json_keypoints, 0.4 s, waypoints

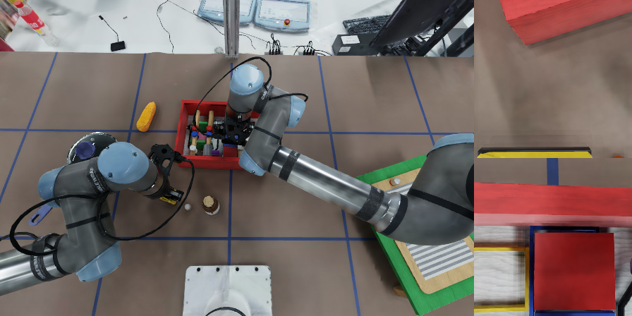R 549 -8 54, -3 14 -99, 5 99 14, 50. L 333 188 88, 0 0 -100, -35 -94 0, 43. Camera 188 -20 788, 36 -1 -93, 0 -100 1
{"right": {"points": [551.7, -25.4, 172.5, 546.9, -42.9, 48.9, 550.2, 26.1, 58.7]}, "left": {"points": [332.9, 188.2, 208.1, 322.2, 158.0, 88.2, 344.4, 217.3, 88.0]}}

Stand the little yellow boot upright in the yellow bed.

{"right": {"points": [548.4, -24.5, 161.4, 544.2, -22.6, 40.5, 545.6, 7.3, 44.8]}, "left": {"points": [332.9, 188.1, 208.2, 329.2, 176.7, 88.2, 337.4, 198.5, 88.1]}}
